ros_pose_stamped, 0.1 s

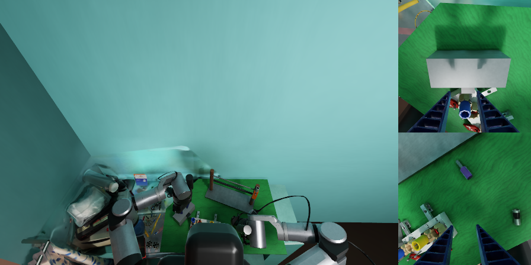R 304 -172 160, 39 12 -91, -62 -70 -36, 35. L 391 118 173, 2 3 -100, 78 -63 0, 39. Camera -65 0 1267, 71 3 -71, 2 -100 -2
right_pose: {position: {x: 0.3036, y: -0.1724, z: 0.1596}, orientation: {x: -0.907, y: 0.366, z: -0.162, w: 0.132}}
right_gripper: {position: 0.0348}
left_pose: {position: {x: 0.3911, y: 0.1180, z: 0.1727}, orientation: {x: -0.901, y: -0.432, z: -0.016, w: 0.010}}
left_gripper: {position: 0.0393}

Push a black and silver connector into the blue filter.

right_pose: {position: {x: 0.3056, y: -0.1990, z: 0.1534}, orientation: {x: -0.927, y: 0.302, z: -0.184, w: 0.128}}
right_gripper: {position: 0.0358}
left_pose: {position: {x: 0.3767, y: 0.1382, z: 0.1956}, orientation: {x: -0.902, y: -0.431, z: -0.017, w: 0.009}}
left_gripper: {position: 0.0397}
